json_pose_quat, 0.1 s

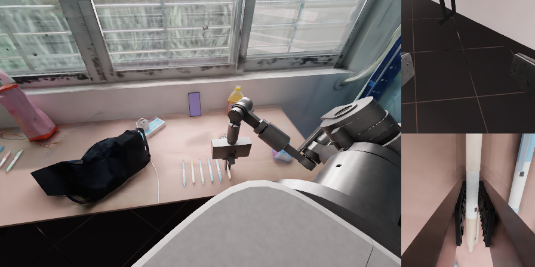R 366 -519 22, 0 1 -100, 60 80 1, 10. L 558 419 -47, 75 0 -67, 0 -100 -1, 94. Base. Head -43 44. Camera 46 -42 780, 53 -49 -69, -68 -73 0
{"right": {"position": [0.366, -0.519, 0.022], "rotation": [0.000, -0.317, -0.948, -0.003], "gripper": 0.010}, "left": {"position": [0.558, 0.419, -0.047], "rotation": [0.003, -0.913, 0.003, -0.409], "gripper": 0.094}, "base": [0.000, 0.000, 0.000], "head": [-0.742, 0.767]}

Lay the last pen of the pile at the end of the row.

{"right": {"position": [0.366, -0.520, 0.019], "gripper": 0.004}, "left": {"rotation": [0.003, -0.913, 0.002, -0.409]}, "base": [0.000, 0.000, 0.001], "head": [-0.740, 0.766]}
